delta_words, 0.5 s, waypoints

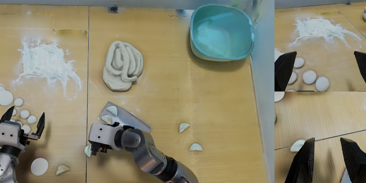R -17 776 61, -70 69 16, 19 -2 98, 34. L -203 760 121, 19 32 93, 98 -1 -19, 82. Camera 839, 14 96 25, 99 -15 0

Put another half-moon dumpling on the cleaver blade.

R left 58 down 14 near 83 tipnear 1 ccw 36 tipright 2 open 1 L right 0
